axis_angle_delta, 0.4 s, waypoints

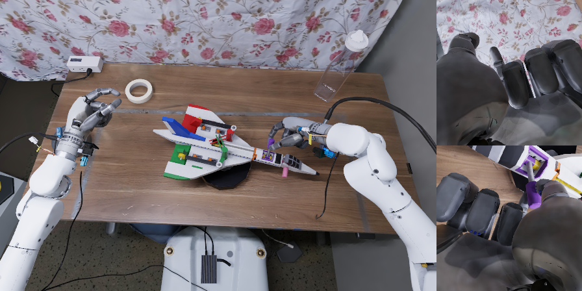R 508 -161 208, -28 57 -77, -88 17 45, 12, tips -34 -157 229, -33 -178 232, -13 -144 135, 8 -147 132, 28 -154 129. L 575 288 349, 35 -93 2, 91 34 -25, 20, tips -58 150 224, -58 179 224, -25 147 126, -5 154 128, 13 161 121. Camera 149 4 947, 43 0 -90, 2 -100 1

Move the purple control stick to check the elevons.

right position: 0.5 0.2 -0.2; rotation: 0.28 0.96 0.00 5.4; gripper: 0.0; thumb: 0.0 0.0 0.0; index: 0.0 0.0 0.0; ring: 0.0 0.0 0.0
left position: 0.0 0.0 0.0; rotation: -0.66 0.23 0.72 0.1; gripper: 2.3; thumb: 0.0 0.1 0.0; index: 0.0 -0.1 0.0
